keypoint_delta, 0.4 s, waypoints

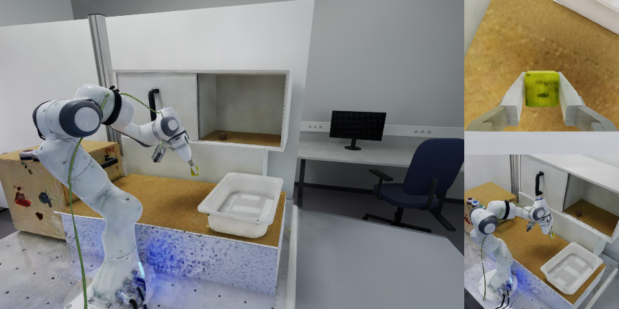R -183 429 1131, 40 92 2, 16 -5 -99, 36. Camera 561, 0 29 96, 100 0 0

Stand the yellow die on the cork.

R447595479517495446495501518
